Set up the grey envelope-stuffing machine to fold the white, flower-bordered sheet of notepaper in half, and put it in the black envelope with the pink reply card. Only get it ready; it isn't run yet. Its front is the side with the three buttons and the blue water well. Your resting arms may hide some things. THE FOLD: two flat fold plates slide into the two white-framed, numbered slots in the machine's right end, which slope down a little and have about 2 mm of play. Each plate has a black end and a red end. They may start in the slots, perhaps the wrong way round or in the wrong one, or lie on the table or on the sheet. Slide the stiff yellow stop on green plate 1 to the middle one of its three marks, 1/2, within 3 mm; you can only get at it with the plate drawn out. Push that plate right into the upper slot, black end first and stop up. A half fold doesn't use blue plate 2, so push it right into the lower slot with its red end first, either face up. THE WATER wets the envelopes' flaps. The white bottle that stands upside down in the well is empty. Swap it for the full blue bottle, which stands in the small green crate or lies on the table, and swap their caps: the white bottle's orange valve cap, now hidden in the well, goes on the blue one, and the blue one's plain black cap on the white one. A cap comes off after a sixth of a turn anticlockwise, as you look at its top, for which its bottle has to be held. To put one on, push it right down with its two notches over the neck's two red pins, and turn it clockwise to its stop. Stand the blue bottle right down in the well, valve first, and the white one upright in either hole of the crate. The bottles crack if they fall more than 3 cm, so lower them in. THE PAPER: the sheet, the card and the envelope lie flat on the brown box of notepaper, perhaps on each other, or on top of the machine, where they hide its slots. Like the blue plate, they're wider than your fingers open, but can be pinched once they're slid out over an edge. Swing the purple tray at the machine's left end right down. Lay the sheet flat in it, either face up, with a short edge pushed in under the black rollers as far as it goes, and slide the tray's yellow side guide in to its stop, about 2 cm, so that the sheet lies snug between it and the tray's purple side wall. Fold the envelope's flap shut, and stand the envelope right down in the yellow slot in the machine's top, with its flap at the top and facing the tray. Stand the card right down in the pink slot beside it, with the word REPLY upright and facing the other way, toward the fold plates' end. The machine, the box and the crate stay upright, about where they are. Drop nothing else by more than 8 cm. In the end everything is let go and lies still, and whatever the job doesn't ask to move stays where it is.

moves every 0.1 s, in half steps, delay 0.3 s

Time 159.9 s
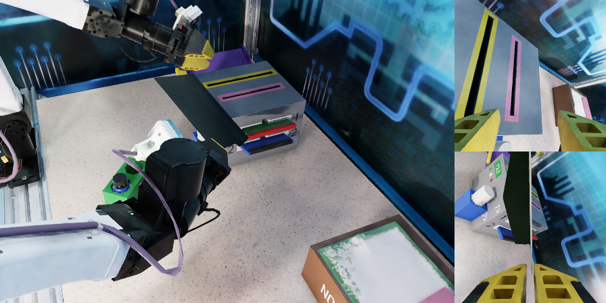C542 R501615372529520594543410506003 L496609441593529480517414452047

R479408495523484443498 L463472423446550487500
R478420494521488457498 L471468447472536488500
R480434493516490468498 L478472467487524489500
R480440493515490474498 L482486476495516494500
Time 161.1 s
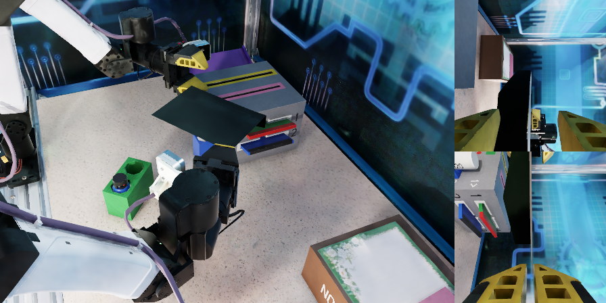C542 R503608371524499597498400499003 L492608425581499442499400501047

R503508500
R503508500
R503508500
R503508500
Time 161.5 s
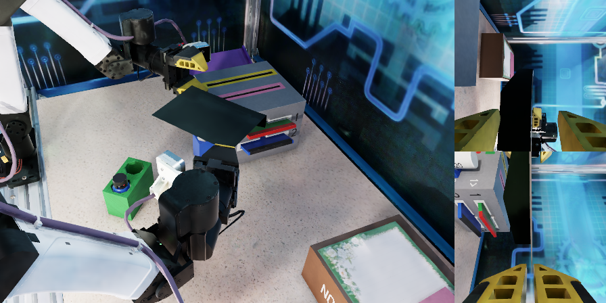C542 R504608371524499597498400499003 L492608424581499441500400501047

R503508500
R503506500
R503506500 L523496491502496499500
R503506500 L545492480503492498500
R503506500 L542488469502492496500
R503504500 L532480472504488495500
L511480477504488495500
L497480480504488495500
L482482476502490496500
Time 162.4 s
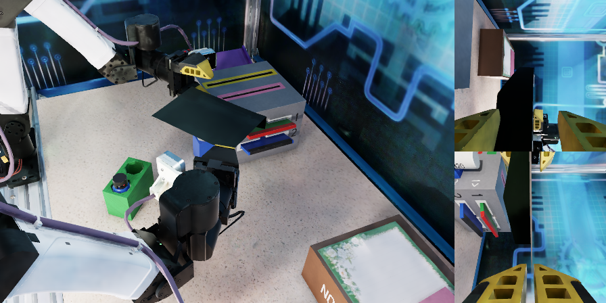C542 R504609371524500597499400500003 L496609417580500440501400501047

L473478473504490495500
L472470471504492492500
L473464473504492492500
L481470487504492492500
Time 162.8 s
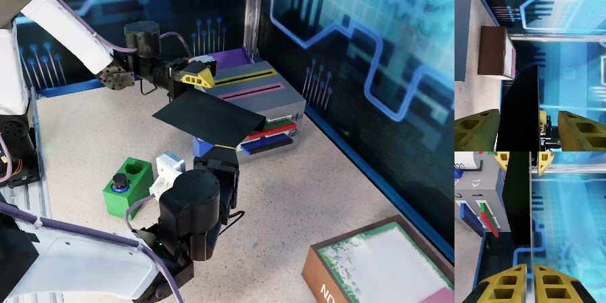C542 R504609371524500597499400500003 L495611412581501441503400502047

L489474498504492492500
L496476508504492492500
L496478508502492493500
L495478506502494493500
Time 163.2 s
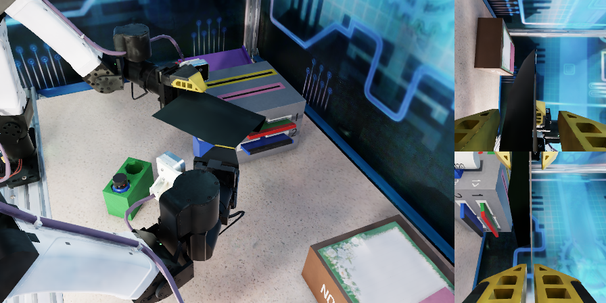C542 R504609371524500597499400500003 L492610407581501441502400501047

L495476506504494492500
L496476505504496492460
L497482502504496495460
L500492503502498499472
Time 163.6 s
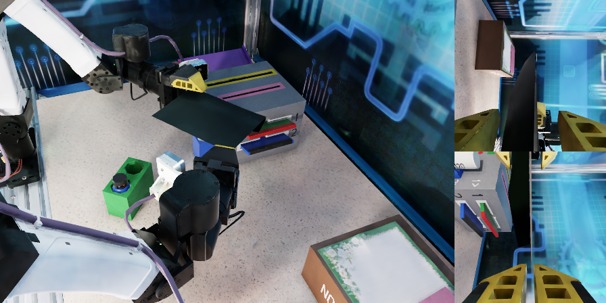C542 R504609371524500597499400500003 L492609408582500443501400501047

L500494503500498500494
L500494503
L500492503
L500492503
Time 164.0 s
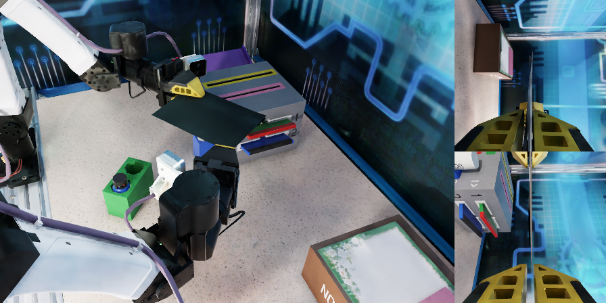C542 R504608371524499597499400500002 L491608408583500444499400499005

L501494502
L501494502
L501494502
L501494502
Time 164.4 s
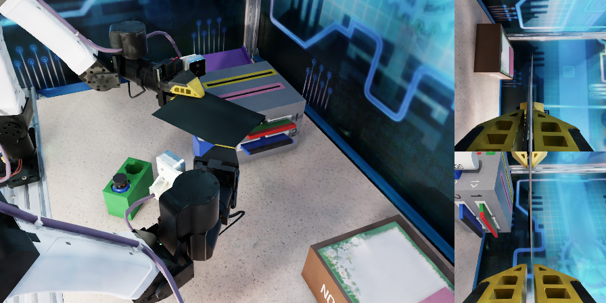C542 R504608371524499597500400499002 L491608408583500444500400499005

L501494502
L501494502
L501494502
L501494502
L500494500
L500494500
L500494500
L501494502
L501494502
L501494502
L500494500
R500504500498500501529 L500494500
R500504500498500501529 L500494500
R500502500500500503519
R499492498 L502504499
R499492498 L502506499
R499492498 L502504499
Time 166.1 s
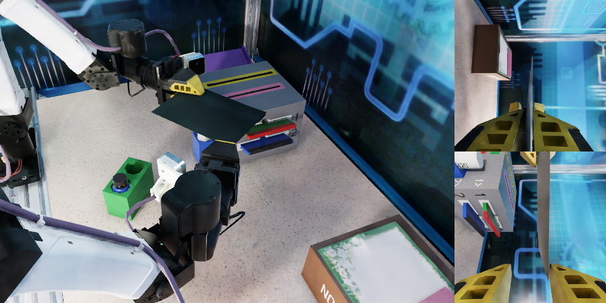C542 R504610371524501597499400501030 L491607409583499445499400500005

R493492473 L507478510514494492496
R485494446 L515450521525484484496
R478494422 L528406542544470472496
R466494413 L537370557560458466496
R496476444501502502506 L540386575578444468496
R532466469498508504506 L543424590588434478496
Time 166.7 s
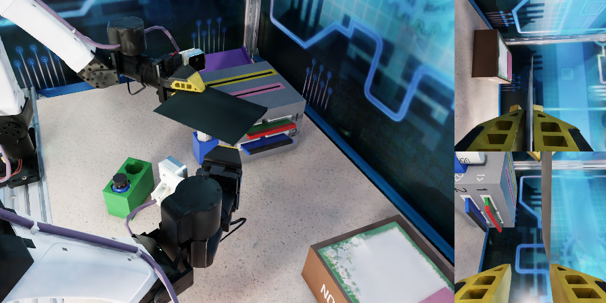C542 R505612364528503596502400503030 L493599411586495450490401493005

R582468480489522513514 L544478601596424492496
R622462477483532517511 L545508609602418500496
R648476461477542522517 L534536614606414509496
R654504447468550528512 L525548615609412514496
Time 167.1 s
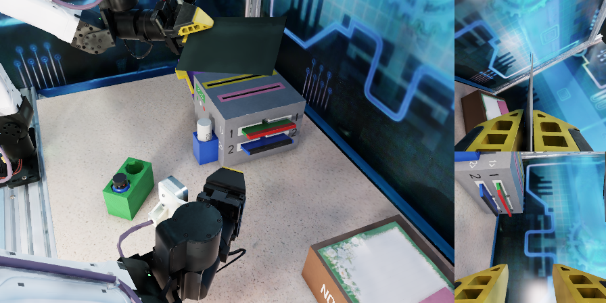C542 R509611356534508594507400506040 L498572421595483473471417452005

R646532428463552534518 L516582617609410524496
R638540414462552536512 L509612617608410530496
R625542396460552537518 L508646603595420535496
R614544384458550538513 L509670587580430538496
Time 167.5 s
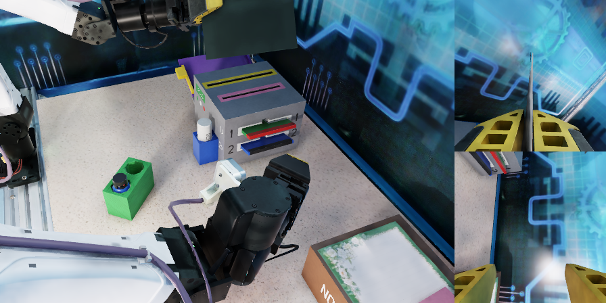C542 R534607349553525581522404515062 L500569437598482507498451413005

R594548371457548539516 L510646557555454531496
R578554363457548539510 L506610532535474521496
R557562354456544542508 L503564515521488512496
R542566350456542545500 L505548506513494511496
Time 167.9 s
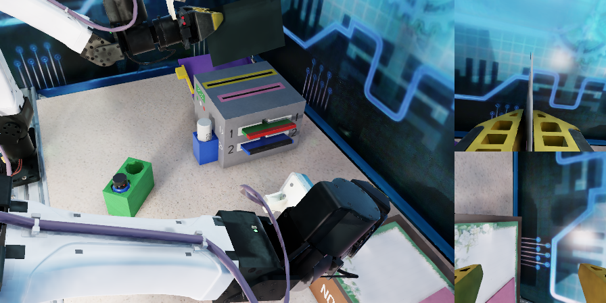C542 R555613331565550557546414523084 L500588450592484535534489406005

R524560366461534538500 L508550504508498514496
R510552386466528535500 L511560502507500520496
R498534432477516522500 L516566501504500522496
R500512470485506511500 L516570501505500524496
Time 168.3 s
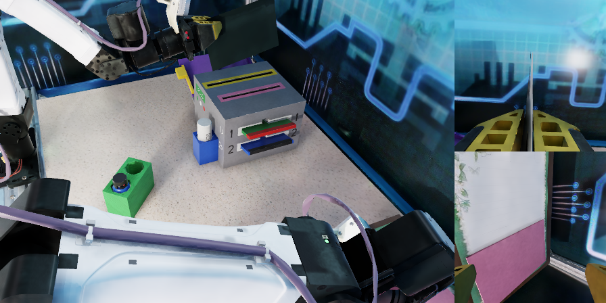C542 R565622308562573529569432524091 L499587452589478539539494408005

R501498494493500500500 L513564501503500520496
R508490501 L510550500502502516496
R512486503498498494500 L506526498500502510496
R514486505498496494500 L503510498
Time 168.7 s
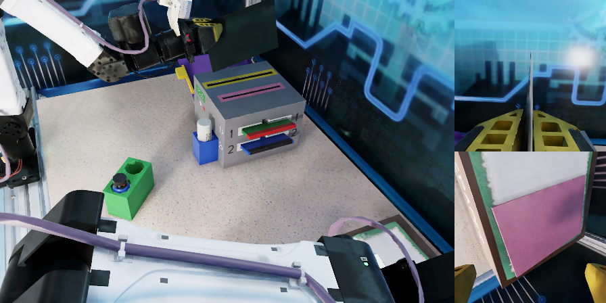C542 R563628298554582517579443524091 L500593452590482539539498408005

R514486505498496494500 L503508500
R509492506 L502506499
R505500504
R504502505
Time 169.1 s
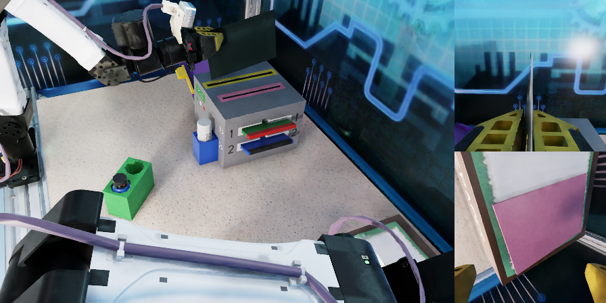C542 R564626298555582517578442525091 L500595452591485539540499408005

R504500505 L500496500
R504500505 L500494500
R502496503 L499492498
R502496503 L500492497
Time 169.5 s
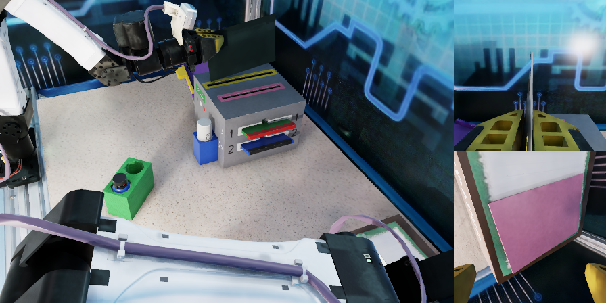C542 R564626298555582517578442526091 L500597452591487539540500408005

R504496502 L500492497
R503496500 L500492497
R503496500 L500492497
R503496500 L500492497
L499494498
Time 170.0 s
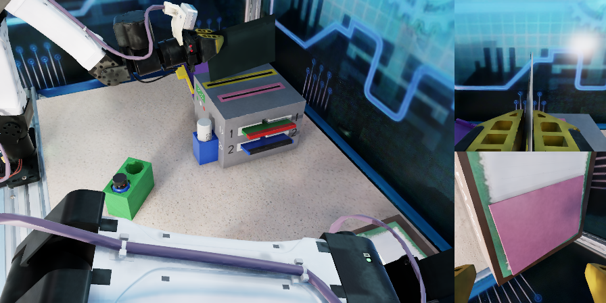C542 R564627298555582517578442526091 L500597453591487539540500408005

L499494498
L500494500
L499494498
L499504498
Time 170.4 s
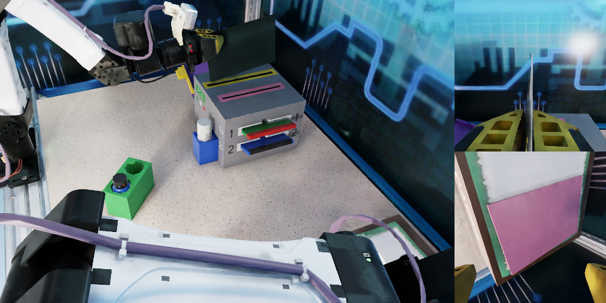C542 R564626298556581517577442526091 L500597452591487539539500408005

L499510498
L499516498
L499516498
L499522498
L499530498
L499536498
L499540498
L499532498
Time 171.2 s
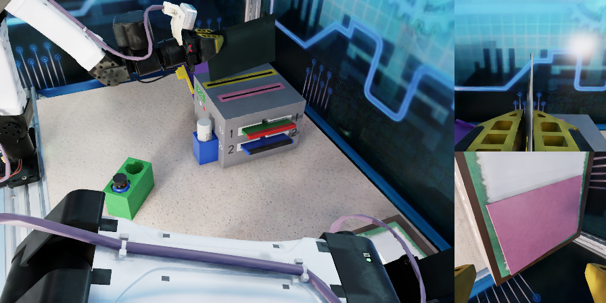C542 R565626298556581517577442526091 L500597452591486539539500408005

L499522498
L499514498
L499514498
L499516498
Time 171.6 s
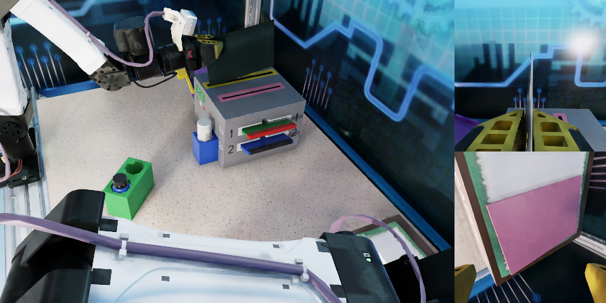C542 R565626298556581517577442526091 L500600452591487539539500408005

L500516500
L500512500
L500504500
hold
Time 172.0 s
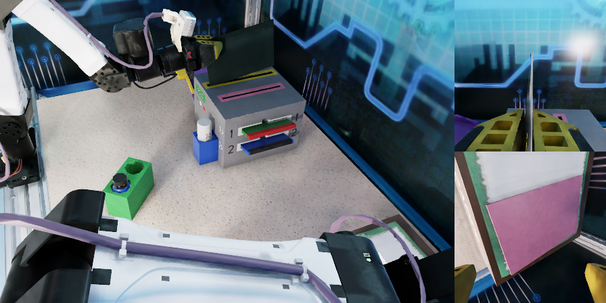C542 R565626298556581517577442526091 L500601452591486539539500408005

hold
hold
hold
hold
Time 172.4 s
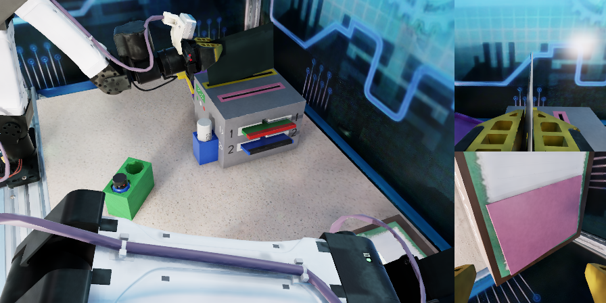C542 R565626298556581517577442526091 L500602452591486539539500408005

L493504498
L485508493
L486514495
L490512497
L494520499500498503496
L497530500
L498530501499498506496
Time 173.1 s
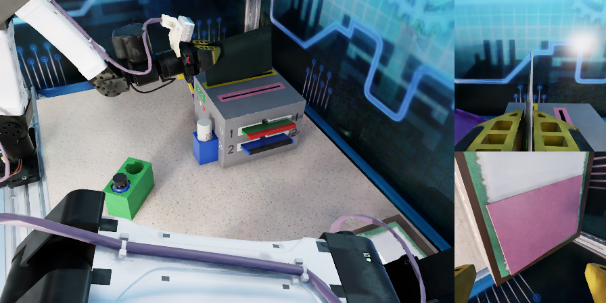C542 R565626298556581517577442526091 L499603452591486539539500408005

L498530501498498507496
L505532504497498512496
L511538505494498519496
L515542507492498523496
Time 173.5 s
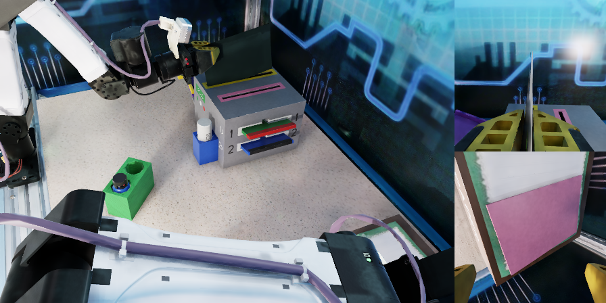C542 R565626298556581517577442526091 L498604452591483539539499408005

L519546509492498526496
L520548510492498526496
L520546510492500526496
L521544509492500526496
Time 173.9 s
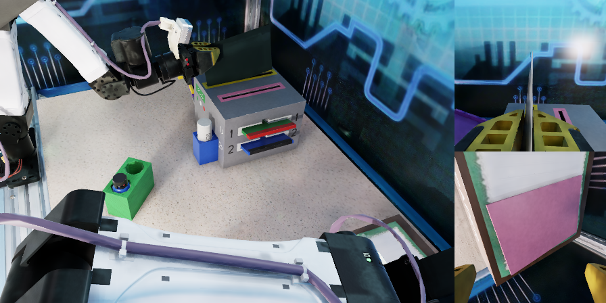C542 R565626298556581517577442526091 L499605452591486539539499408005

L522542506492500526496
L518536504494500522496
L515530504493502518496
L512524503495500514496
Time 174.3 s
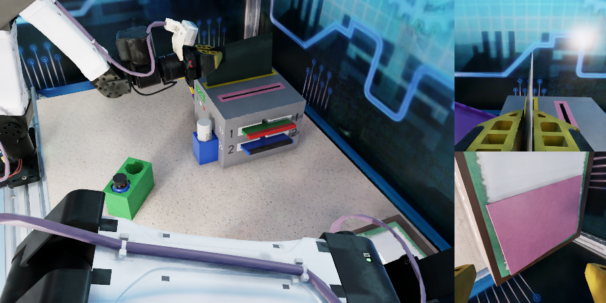C542 R565626298556581517577442526091 L500608453592492540540499408005

L511522502497502512496
L511520502497502512496
L511520502497502512496
L510516500498500511496
